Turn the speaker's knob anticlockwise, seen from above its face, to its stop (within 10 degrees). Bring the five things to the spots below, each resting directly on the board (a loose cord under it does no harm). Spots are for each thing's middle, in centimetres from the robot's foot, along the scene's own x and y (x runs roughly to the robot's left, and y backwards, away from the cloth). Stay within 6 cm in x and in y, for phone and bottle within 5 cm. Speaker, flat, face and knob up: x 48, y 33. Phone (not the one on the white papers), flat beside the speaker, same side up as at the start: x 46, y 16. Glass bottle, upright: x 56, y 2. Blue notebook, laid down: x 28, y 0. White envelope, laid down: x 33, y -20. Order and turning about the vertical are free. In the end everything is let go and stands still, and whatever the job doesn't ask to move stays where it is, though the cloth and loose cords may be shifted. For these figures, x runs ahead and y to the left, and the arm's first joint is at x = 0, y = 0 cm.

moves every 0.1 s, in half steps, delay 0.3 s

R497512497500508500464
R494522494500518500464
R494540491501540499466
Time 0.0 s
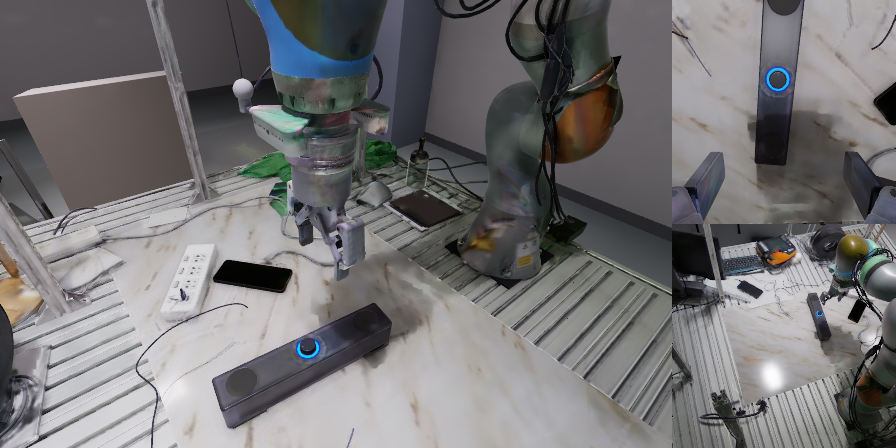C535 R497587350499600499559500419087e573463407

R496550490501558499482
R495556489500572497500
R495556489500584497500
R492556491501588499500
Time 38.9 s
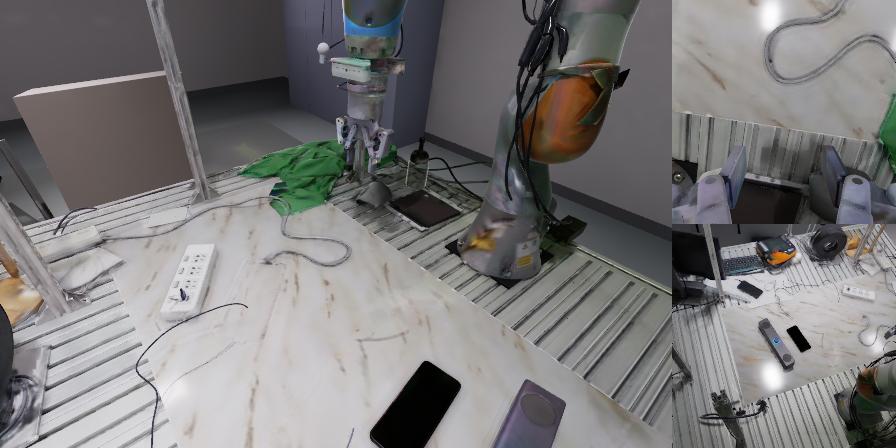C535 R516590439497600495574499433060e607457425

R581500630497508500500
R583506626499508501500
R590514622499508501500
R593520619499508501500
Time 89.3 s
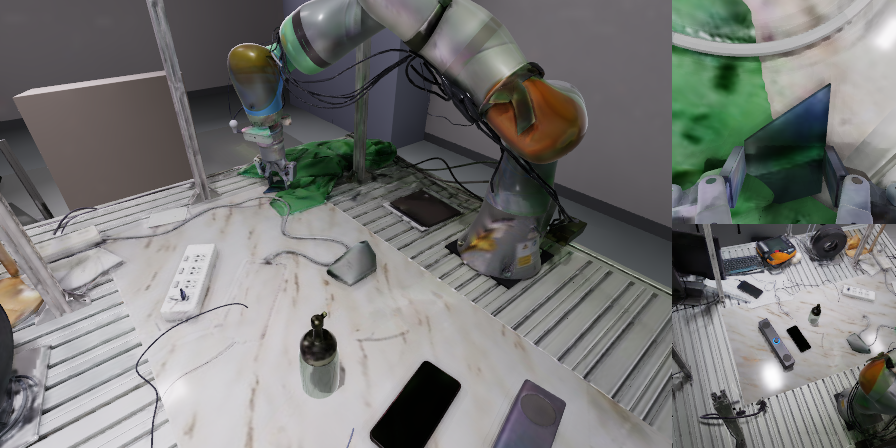C535 R454642504506599513592499462059e529501461

R481482477
R487488487
R493494493
hold
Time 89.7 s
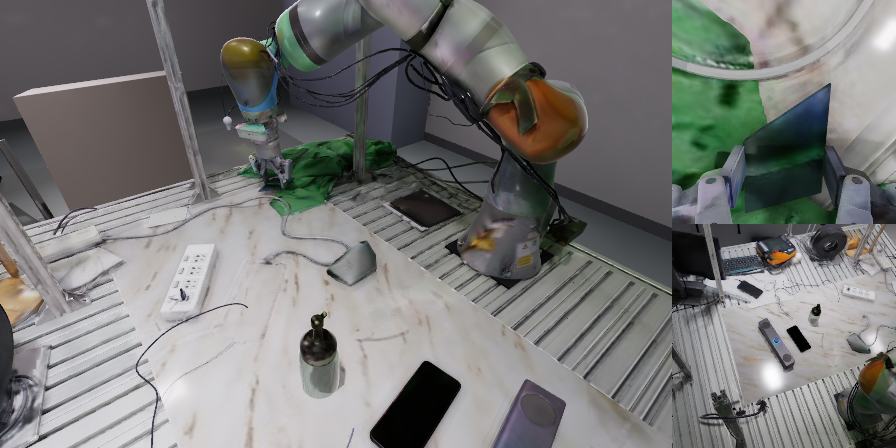C535 R451639500506599513592499461059e528501459

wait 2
R504484493
R510468485
R522448468500502500490
R532438455500504500490
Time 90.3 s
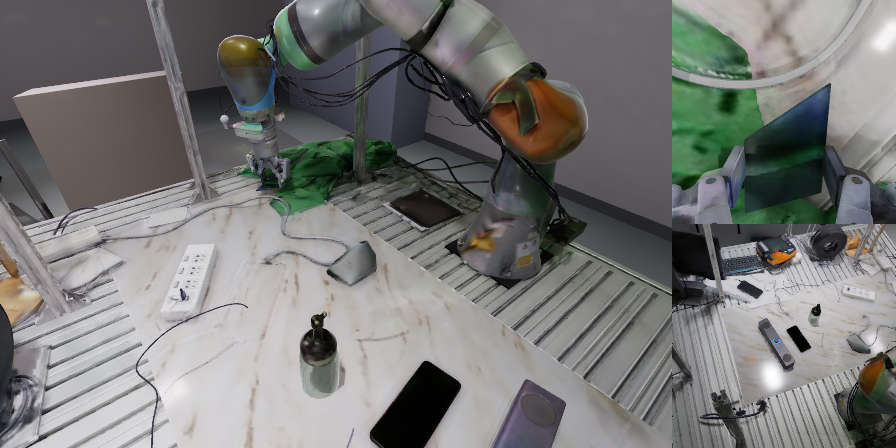C535 R450637499506599513592500462059e529500458

R548434434503504500490
R559436420503506500490
R568448406503506500490
R574458404504508499490
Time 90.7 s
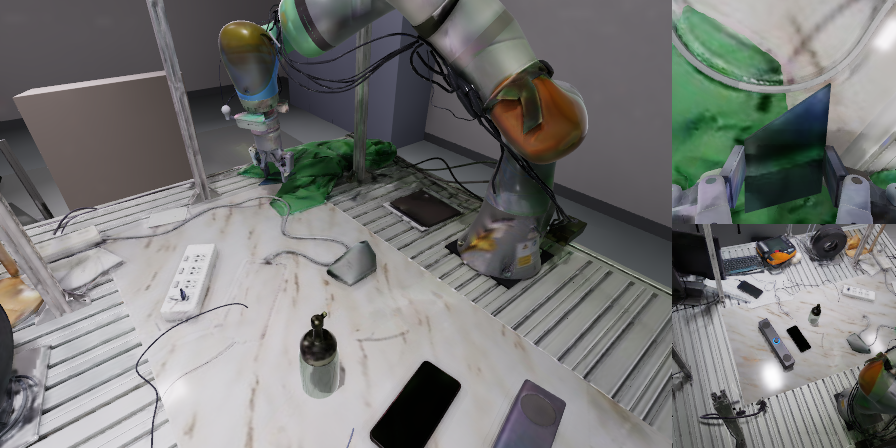C535 R455628492506599512591499459059e534491454

R579470398503508497490
R578478399504506499490
R579488401504508499490
R579492398504508499490
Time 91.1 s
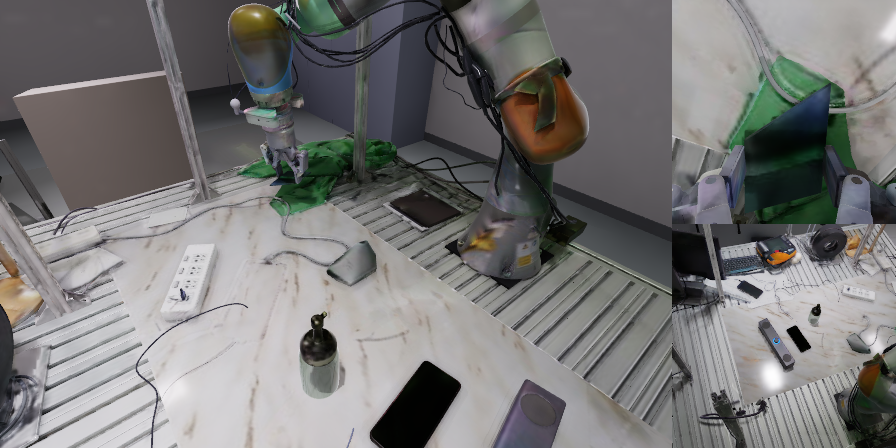C535 R469619473508599514588499453059e545478443

R579498398503508497490
R581500399503508497490
R579506398503510497490
R579508395503510497490
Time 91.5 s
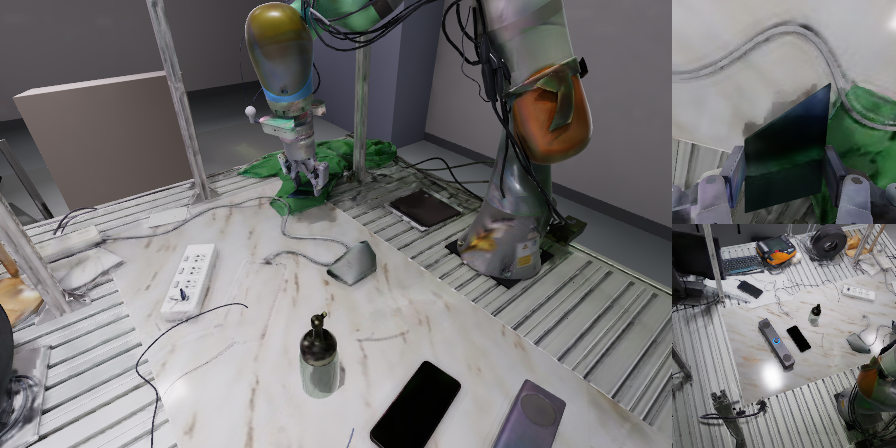C535 R484618453510598515584500446059e555470433

R579512395503508497490
R579514395503506497490
R579516395503506497490
R578516397503508497490
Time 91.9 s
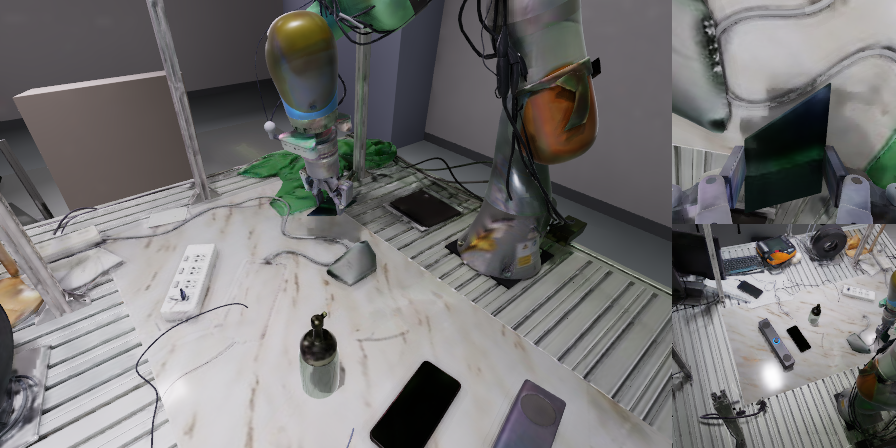C535 R500619433513598517578500438059e563465425

R578518397503506497490
R577520395503506497490
R577524392501504496490
R575526394501504496490
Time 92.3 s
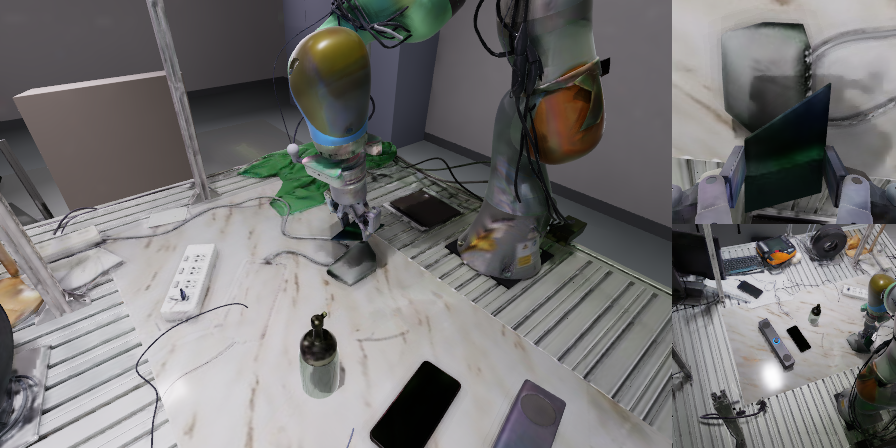C535 R515622413516597518573500432059e567464419

R577530398
R577534398501502496490
R571538412
R561544425
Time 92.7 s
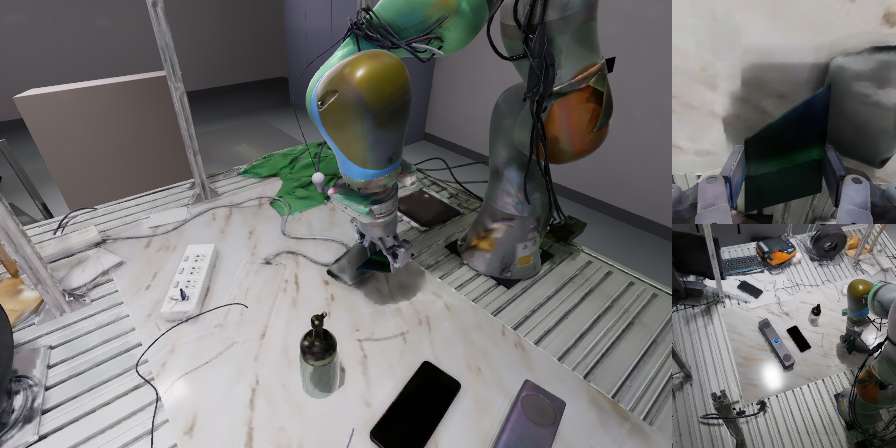C535 R529626392518597518569500427059e568464412

R540544455
R524544479
R511534497
R506526503
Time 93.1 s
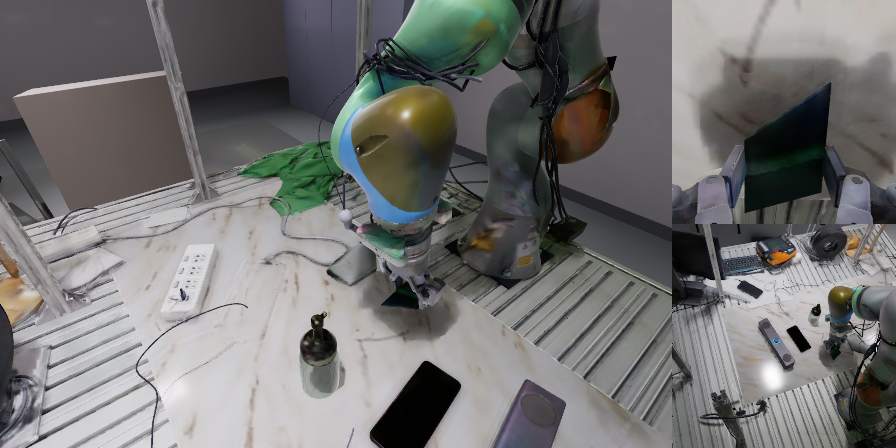C535 R541633375520596518568500426059e565467404

R503516506
R503508506
R500504506
R500502506
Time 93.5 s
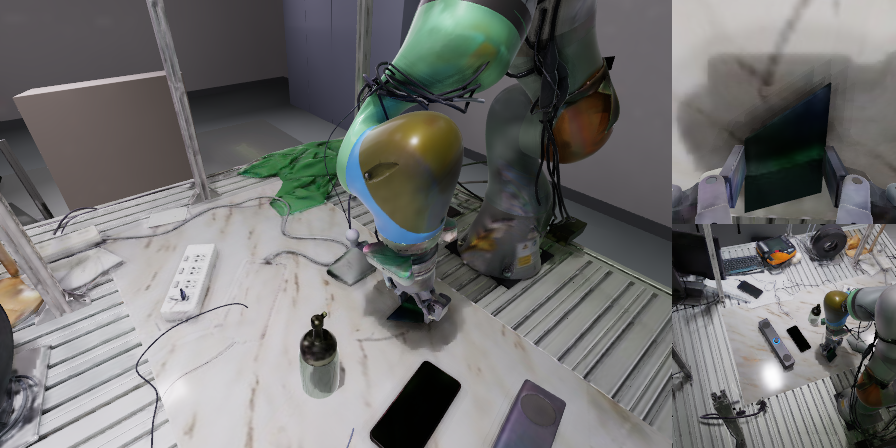C535 R543639373520596518568499427059e561469400

R501502504
hold
hold
hold
R500502500501500501516
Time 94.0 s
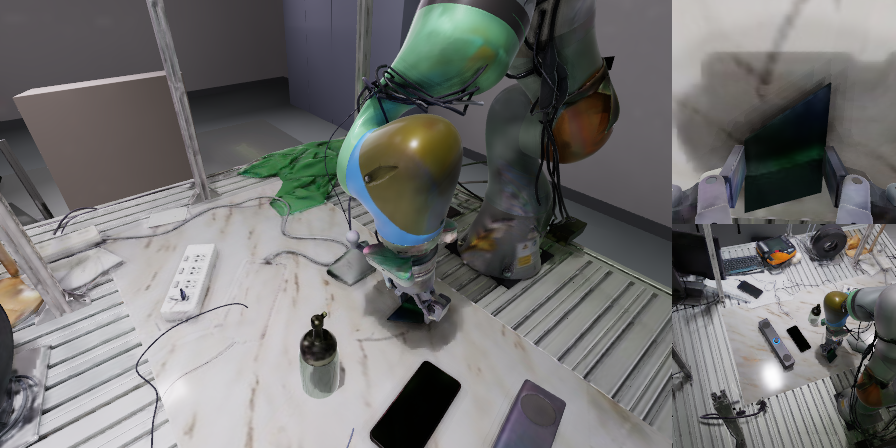C535 R543639373520596518568499427059e561470400

R500502500500500500516
R500502500500500500516
R500500500500502500507
hold
hold
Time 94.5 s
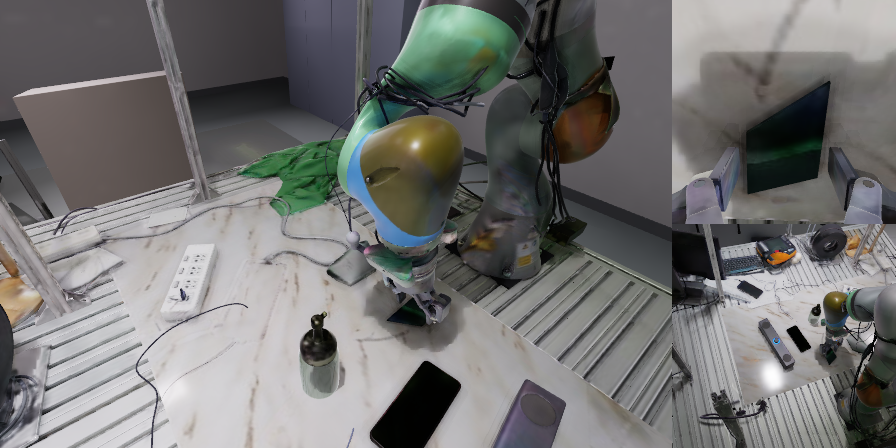C535 R543640374520596518568500427072e561470400

R500482497500500500512
R500462497499500501512
R492428472493500507511
R487404452488500514500
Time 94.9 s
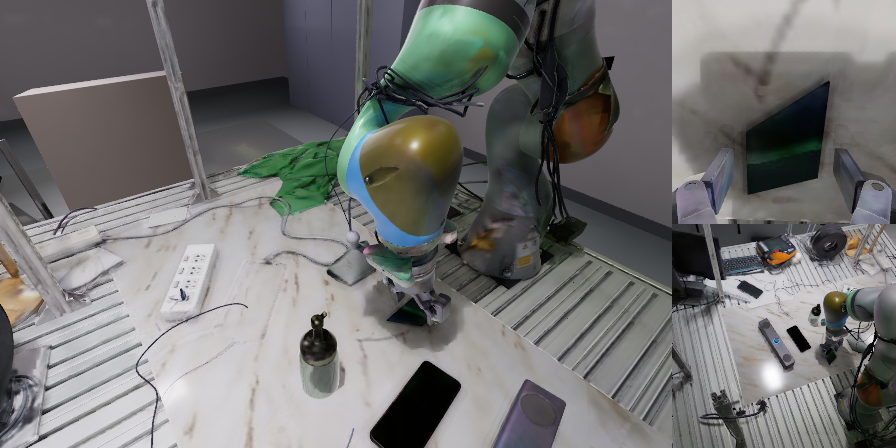C535 R543639374520596519568500427076e562469400

R483386422480498522500
R485376401476498526500
R493386404478498524500
R499398409481498521500
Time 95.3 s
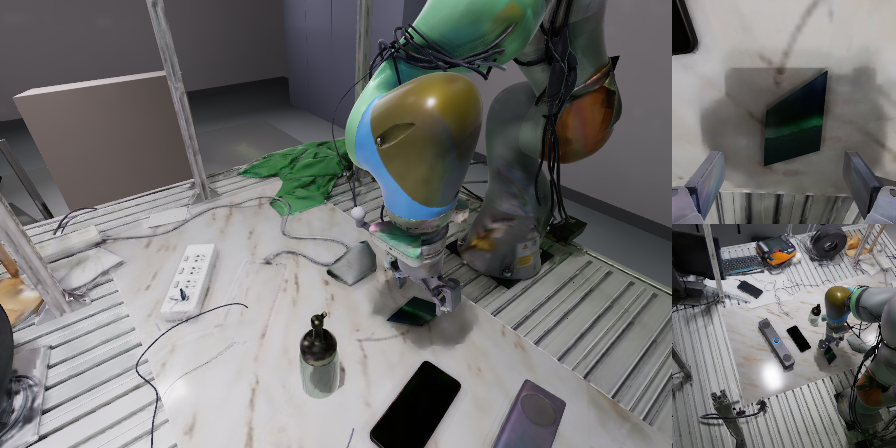C535 R543626368516598514568500426087e572464406

R502426434490498513500
R504448452496498507500
R500474475
R499488487
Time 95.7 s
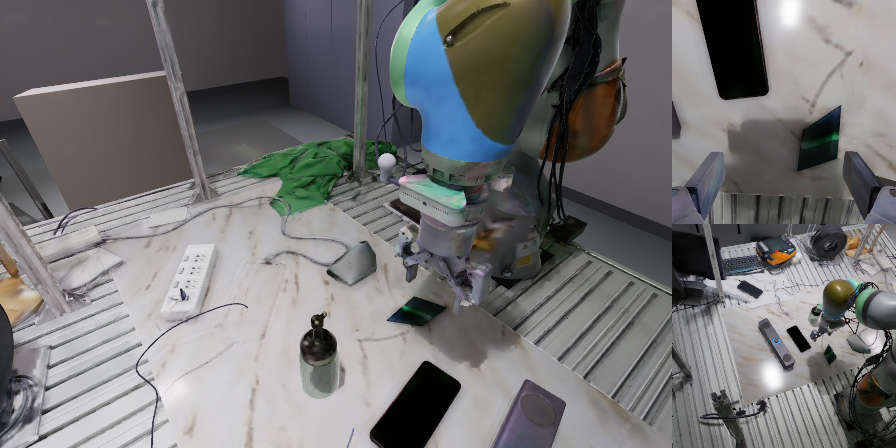C535 R542606351502600501568500426087e589458415

R497496497
R499498499
hold
hold
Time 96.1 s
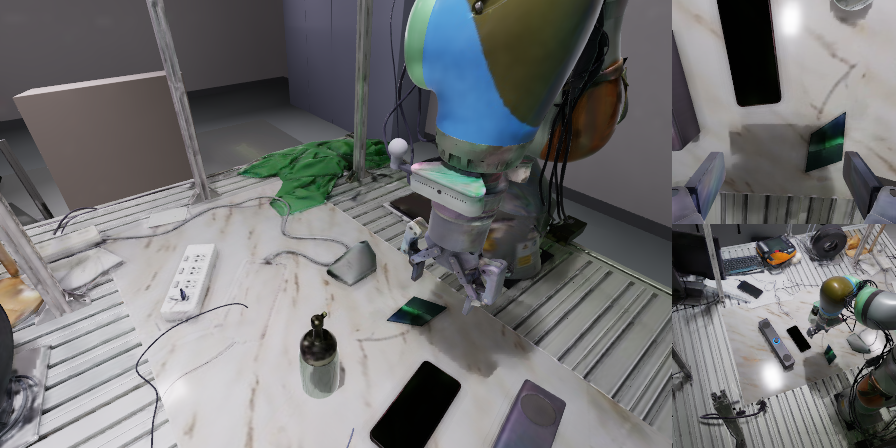C535 R542601347500600500568500427087e591458416

hold
hold
hold
hold
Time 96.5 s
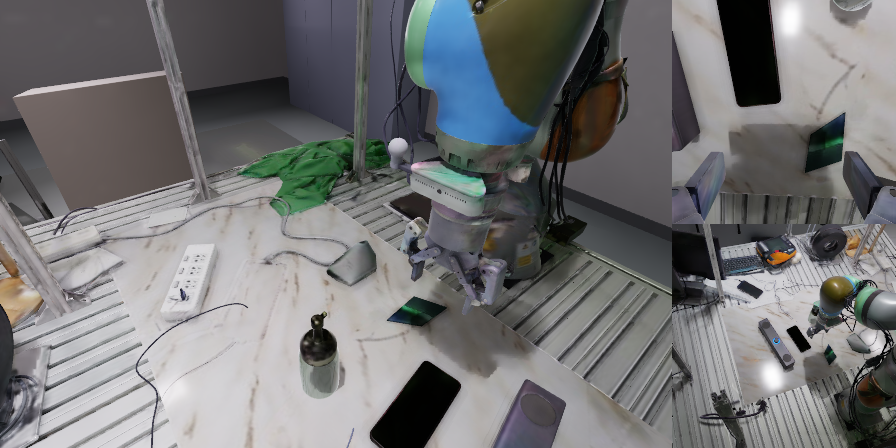C535 R542601347500600500568500427087e591458416

hold
hold
hold
hold
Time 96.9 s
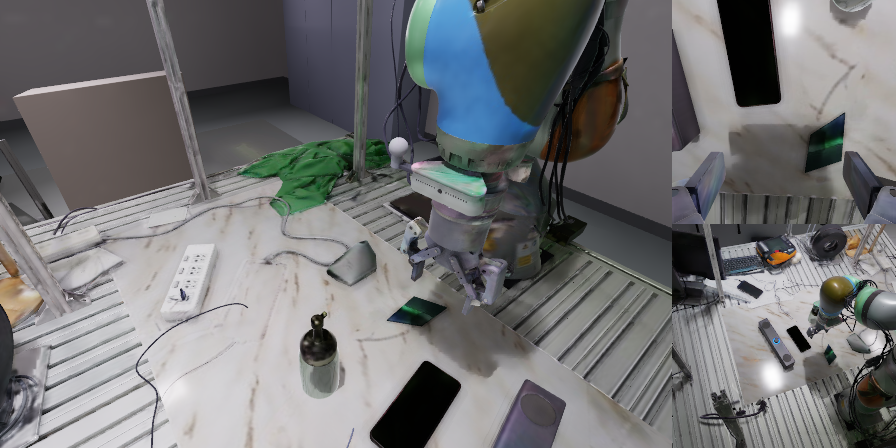C535 R542601347500600500568500427087e591458416

hold
hold
hold
hold
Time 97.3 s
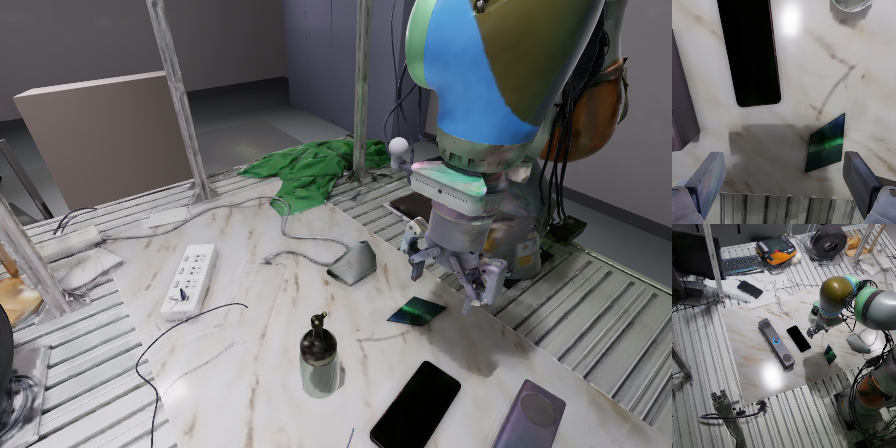C535 R542601347500600500568500427087e591458416

done
